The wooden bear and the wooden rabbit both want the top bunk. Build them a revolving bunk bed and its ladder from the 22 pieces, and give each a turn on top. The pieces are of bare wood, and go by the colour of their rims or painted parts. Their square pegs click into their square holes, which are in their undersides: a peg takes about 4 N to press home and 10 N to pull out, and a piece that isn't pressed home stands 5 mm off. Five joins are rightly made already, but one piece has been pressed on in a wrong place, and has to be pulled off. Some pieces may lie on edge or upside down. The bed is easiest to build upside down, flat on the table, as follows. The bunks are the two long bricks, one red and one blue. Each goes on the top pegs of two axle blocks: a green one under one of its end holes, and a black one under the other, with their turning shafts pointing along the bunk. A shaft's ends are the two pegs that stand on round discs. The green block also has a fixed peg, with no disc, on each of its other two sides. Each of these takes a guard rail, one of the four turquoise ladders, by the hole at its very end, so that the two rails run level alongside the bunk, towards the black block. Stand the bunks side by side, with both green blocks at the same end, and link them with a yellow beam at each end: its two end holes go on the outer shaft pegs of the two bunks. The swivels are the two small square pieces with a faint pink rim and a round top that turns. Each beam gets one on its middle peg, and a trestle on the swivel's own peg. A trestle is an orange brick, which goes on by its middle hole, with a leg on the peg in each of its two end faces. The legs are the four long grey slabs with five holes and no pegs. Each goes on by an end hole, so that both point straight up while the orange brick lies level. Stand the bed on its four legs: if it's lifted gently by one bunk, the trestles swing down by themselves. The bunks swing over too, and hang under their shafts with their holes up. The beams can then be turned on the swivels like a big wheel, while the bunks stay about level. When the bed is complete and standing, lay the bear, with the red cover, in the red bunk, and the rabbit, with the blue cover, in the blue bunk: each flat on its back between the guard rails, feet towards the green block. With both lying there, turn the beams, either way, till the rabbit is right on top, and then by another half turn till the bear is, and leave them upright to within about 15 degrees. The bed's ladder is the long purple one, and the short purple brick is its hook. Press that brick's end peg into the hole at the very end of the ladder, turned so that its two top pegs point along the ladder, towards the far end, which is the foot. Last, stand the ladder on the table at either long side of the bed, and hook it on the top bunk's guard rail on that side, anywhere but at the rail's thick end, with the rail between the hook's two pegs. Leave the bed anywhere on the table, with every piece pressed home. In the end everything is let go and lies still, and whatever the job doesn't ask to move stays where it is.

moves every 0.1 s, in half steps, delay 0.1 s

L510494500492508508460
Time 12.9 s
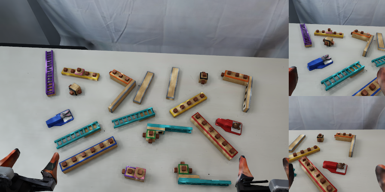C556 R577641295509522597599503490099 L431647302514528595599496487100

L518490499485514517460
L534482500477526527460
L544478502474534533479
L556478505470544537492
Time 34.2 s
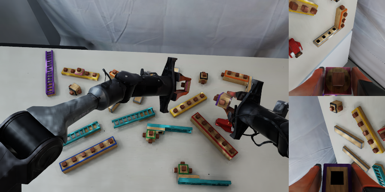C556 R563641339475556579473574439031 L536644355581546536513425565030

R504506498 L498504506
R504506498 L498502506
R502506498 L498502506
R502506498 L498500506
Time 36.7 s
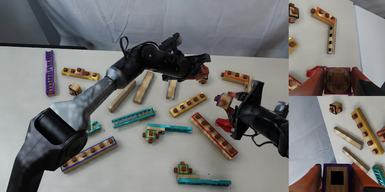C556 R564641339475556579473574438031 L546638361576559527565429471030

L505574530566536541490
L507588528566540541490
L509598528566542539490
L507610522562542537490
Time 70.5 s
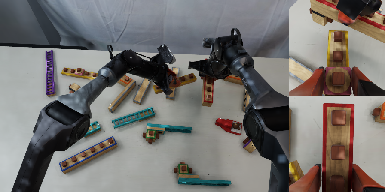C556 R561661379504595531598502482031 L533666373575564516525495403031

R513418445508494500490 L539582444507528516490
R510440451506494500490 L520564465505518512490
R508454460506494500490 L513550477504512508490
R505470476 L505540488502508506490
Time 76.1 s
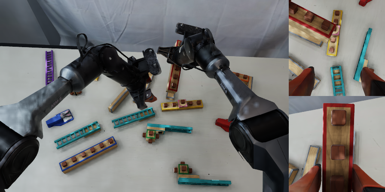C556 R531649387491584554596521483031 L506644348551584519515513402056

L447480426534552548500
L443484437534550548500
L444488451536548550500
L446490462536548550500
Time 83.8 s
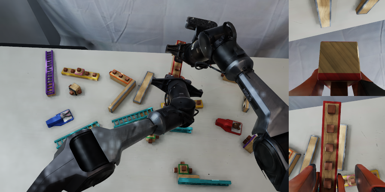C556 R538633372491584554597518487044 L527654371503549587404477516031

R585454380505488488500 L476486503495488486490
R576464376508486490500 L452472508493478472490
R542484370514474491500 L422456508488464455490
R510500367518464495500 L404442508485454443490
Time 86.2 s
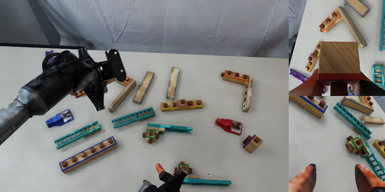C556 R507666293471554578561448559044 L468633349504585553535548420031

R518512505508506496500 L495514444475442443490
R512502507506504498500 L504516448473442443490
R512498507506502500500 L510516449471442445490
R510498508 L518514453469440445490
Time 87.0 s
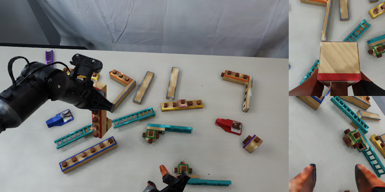C556 R510669293474552581561444556044 L471637334527590535592488462031

L540516466460442450490
L547514472458442452490
L551516476456442452490
L557520481452442454490
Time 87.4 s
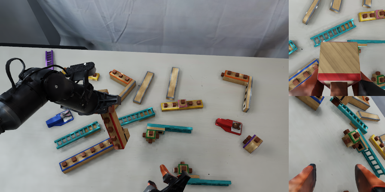C556 R510669294474552581561444556044 L476639330538588528593463492031

L561526485448442456490
L566530491446442458490
L570532495444444461490
L574536497442446465490
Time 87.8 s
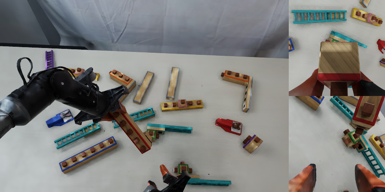C556 R510669294474552581561444556044 L486643328551584517576446537031

L580540498440446467490
L588544502438448469490
L592546506437448471490
L592556506437448475490
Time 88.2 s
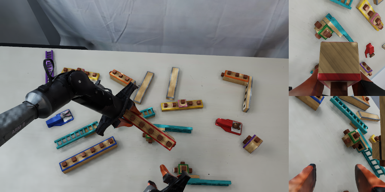C556 R510669294474552581561444556044 L497650329559581507556453568031

L592562504435448479490
L584564502439450483490
L576562500441454485490
L562554499451462488490
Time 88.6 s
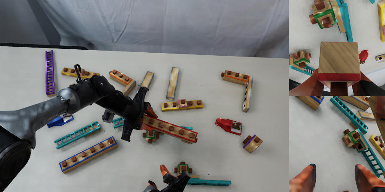C556 R510669294474552581561444556044 L510661330565576498531476592031

L552546498457468490490
L536540498470476493490
L524536499478482495490
L514532499486488495490
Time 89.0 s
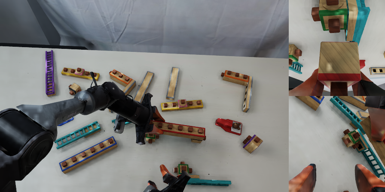C556 R510669294474552581561444556044 L516670331568573495515494599031

L508526500492492496490
L506516498494496496490
L502510494494496498490
L502506492494498498490
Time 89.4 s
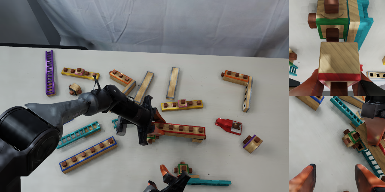C556 R510669294474552581561444556044 L517673332569572495512496599031

L504504492494498498490
L504504492494498498490
L504504492494498498490
L502504492494498498490
L502502494
L500502494
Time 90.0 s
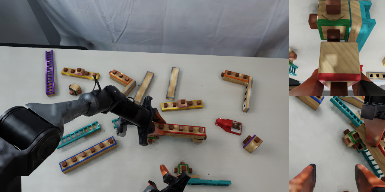C556 R510669294474552581561444556044 L517674332569572495510497599031

L500500494
L500500496
hold
hold
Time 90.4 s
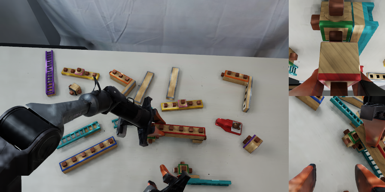C556 R510669294474552581561444556044 L517674331569572494510498599031

hold
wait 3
L500500498
L500502494
L500504494
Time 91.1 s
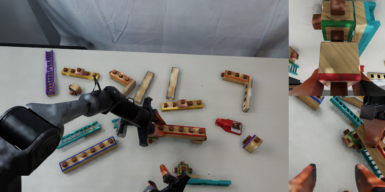C556 R510669294474552581561444556044 L517674331569572494510499599031

L500504496
L500504498
L500504500
hold
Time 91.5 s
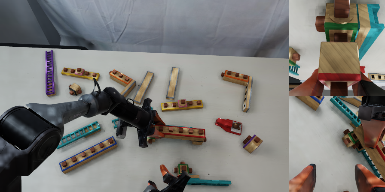C556 R510669294474552581561444556044 L517675330570571493510499599031

hold
L500504502
L500508502
L500508502
L500508502
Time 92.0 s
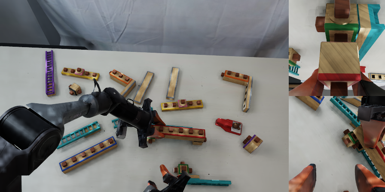C556 R510669294474552581561444556044 L517675330570571493511499599031

L500506502
L500504502
L500504502
L500504502
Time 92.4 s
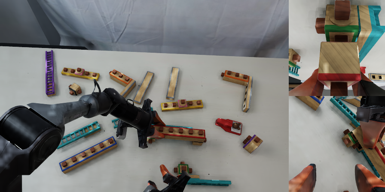C556 R510669294474552581561444556044 L517675330570571493511499599031

L500504502
L500504500
hold
hold
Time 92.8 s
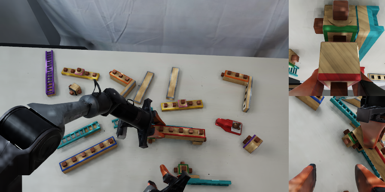C556 R510669294474552581561444556044 L517675330570571494510499599031

hold
L500508498
L498514498
L498518498
L498516498498500500490
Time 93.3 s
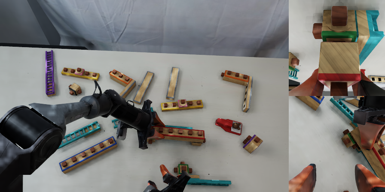C556 R510669294474552581561444556044 L517677330569572494510498599031

L494524496496500500490
L490530492494500500490
L490534490492500504490
L489538488492500510490
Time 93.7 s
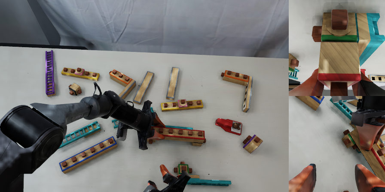C556 R510669294474552581561444556044 L517678330570571494510498599031

L487534489492500508490
L488532491492500506490
L487534489492502506490
L485536487492502508490
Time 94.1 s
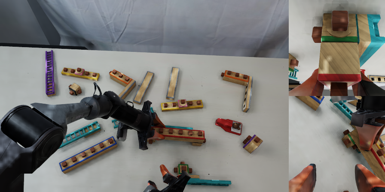C556 R510669294474552581561444556045 L517678330570571494510499600031

L494516494496502504490
L500494502500502500490
L500492502
L500488502
L500488502
L500490502
L500490502
L500490502
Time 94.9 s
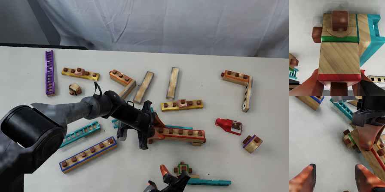C556 R510669294474552581561444556045 L517678330570571494510499600031

L500492502
L500492502
L500492500
L500492500
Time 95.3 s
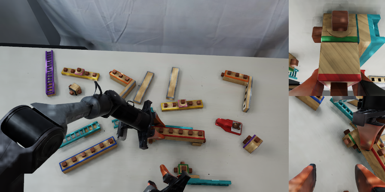C556 R510669294474552581561444556045 L517678330570571494510499599031

L500494500
L500494500
L502494500
L502494500
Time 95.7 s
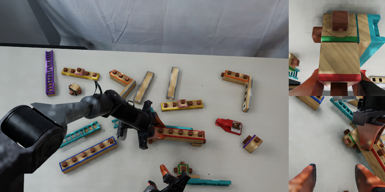C556 R510669294474552581561444556045 L517678330569572493511499599031

L502494502
L502496502
L502496502
L502496502
L502496502
L502496502
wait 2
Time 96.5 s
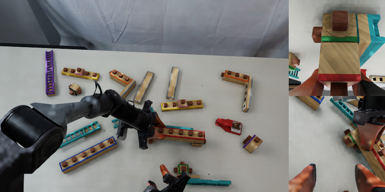C556 R510669294474552581561444556045 L517677330570571493511499599031

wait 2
L500502500
L500504498
L500504498
L498504498
L498504498500500500515
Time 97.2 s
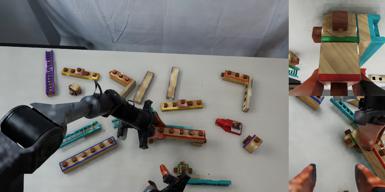C556 R510669294474552581561444556045 L517677330570571493511499599031

L498506498500500500515
L498506498500500500512
L496510496
L494512496
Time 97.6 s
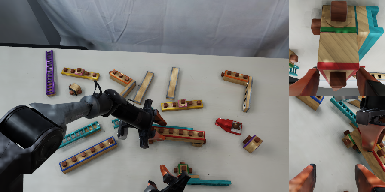C556 R510669294474552581561444556045 L518676330571570494511498599045

L494510496
L484494501
L472478503
L452452506504508502500
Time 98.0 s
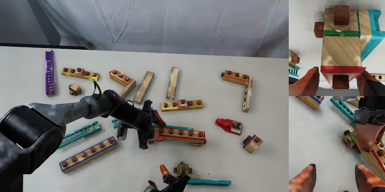C556 R510669294474552581561444556045 L517676330571570493511499599045

L436436507510514502500
L448444506526532505500
L466462506538546506500
L482476507548558508500
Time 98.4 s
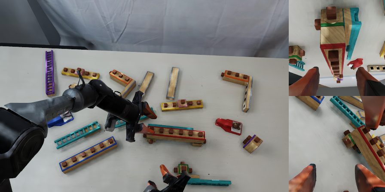C556 R510669294474552581561444556045 L508666332569572493523488597045

L490480508552562508500
L493482512554564507500
L493482514554564507500
L495484514554564507500
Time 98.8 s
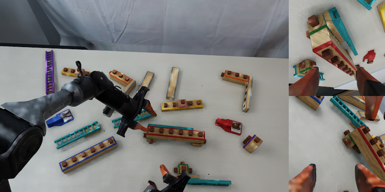C556 R510669294474552581561444556045 L506663334564576491553464577045

L497488514554566509500
L497490514553566510500
L497490516553566512500
L495494518551566512500
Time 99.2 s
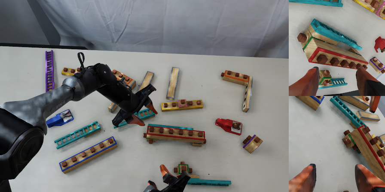C556 R510669294474552581561444556045 L506661336558581492576449540045

L495496520551566514500
L495496522549566514500
L495496522549568514500
L495496524547568516500
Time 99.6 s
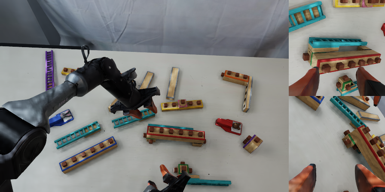C556 R510669294474552581561444556045 L505659339551586495586448496045

L493498526547568518500
L493498528547566518500
L491498530547568520500
L491500532545568520500
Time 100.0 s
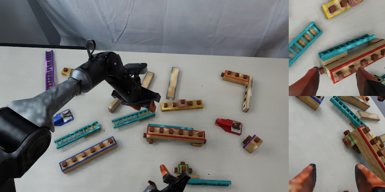C556 R510669294474552581561444556045 L503658343543590500580462453045

L492502534543568522500
L494510536541568522500
L494514536541568524500
L494532534535562524500
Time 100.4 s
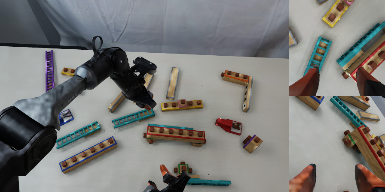C556 R510669294474552581561444556045 L502659347535593505561481423045

L496548534531558525500
L497562526521540517500
L501570520513524511500
L503564514506510506500
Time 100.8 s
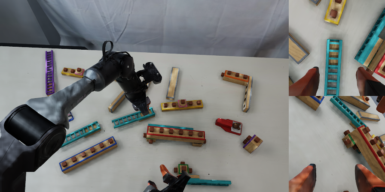C556 R510669294474552581561444556045 L500666351527596507537497407045

L502558508502506504500
L504546508
L508536508
L508524508
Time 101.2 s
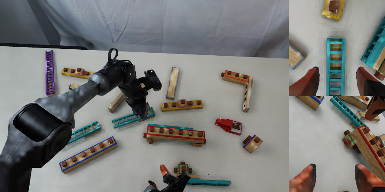C556 R510669294474552581561444556045 L500675351525597506534497406045

L508514506
L506508504
L506506504
L506506504
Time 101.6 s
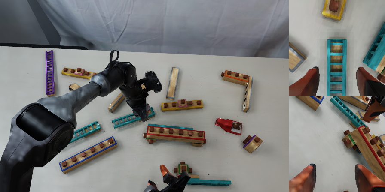C556 R510669294474552581561444556045 L500676351525597507534498406045

L506506504
L504504504
L502504502
hold
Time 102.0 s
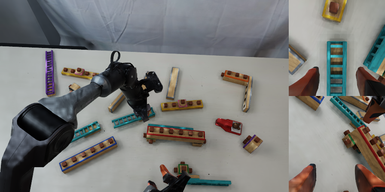C556 R510669294474552581561444556045 L501677352525596507534498406045

hold
hold
hold
L502518502
L506532504502498500500
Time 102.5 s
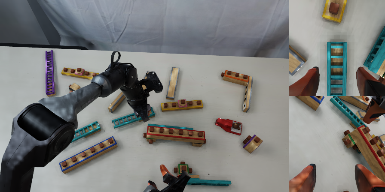C556 R510669294474552581561444556045 L501677352525596508534499406045

L508538504
L506530502
L506522504
L506516504
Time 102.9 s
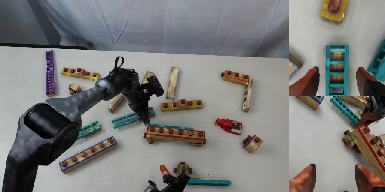C556 R510669294474552581561444556045 L502683352525596508534499406045

L506516504
L506516502
L506512504
L506512502
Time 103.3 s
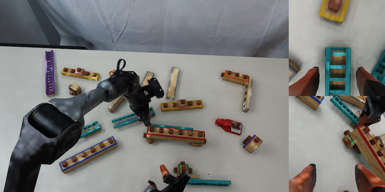C556 R510669294474552581561444556045 L503686353525597509534500406045

L506510502
L506506502
L504502500
L504496502
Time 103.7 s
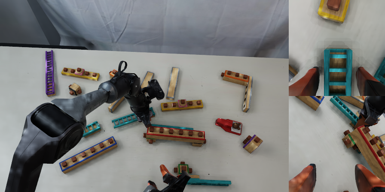C556 R510669294474552581561444556045 L503688353524597508534500406045

L504494502
L504494500500500500460
L504494500500500500460
L504494500500500500469
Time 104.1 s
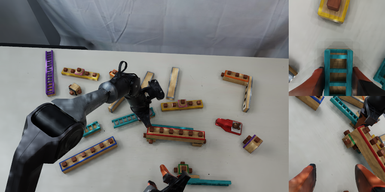C556 R510669294474552581561444556045 L503688352524597509534500406031

L502494502500500500470
L500496502500500500470
hold
hold
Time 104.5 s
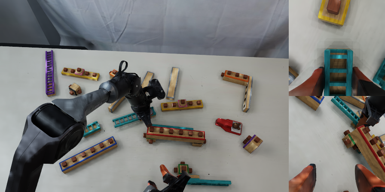C556 R510669294474552581561444556045 L504688353525596509534500406031

hold
hold
hold
R488502505490504510500 L500490500
R476502509483506521500 L500482500
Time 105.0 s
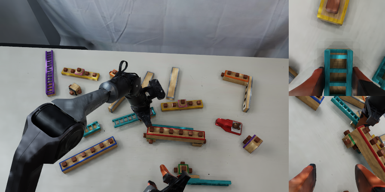C556 R510669294474552581561444556045 L503688353525597509534500406031

R459500516470508537500 L500470502
R443492521462510550500 L500460502
R435482527455514560500 L498450502
R435474531453516562500 L498446504
